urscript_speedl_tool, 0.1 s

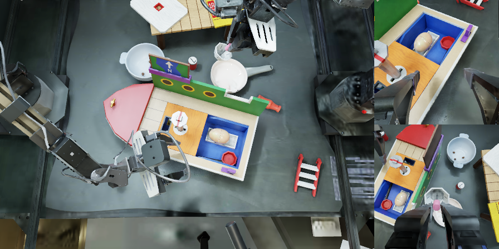R 105 558 360, -44 90 -4, -8 0 100, 10. L -10 711 135, 81 53 26, 31 0 -95, 62. Camera 825, 1 95 30, 100 -1 0

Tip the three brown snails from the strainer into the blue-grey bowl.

speedl(in_tool([-0.034, -0.132, -0.021, 0.07, -0.24, -0.21]), a=5) # right
rq_move(255) # right
speedl(in_tool([0.000, 0.000, 0.000, 0.00, 0.00, 0.00]), a=5) # left
rq_move(1) # left
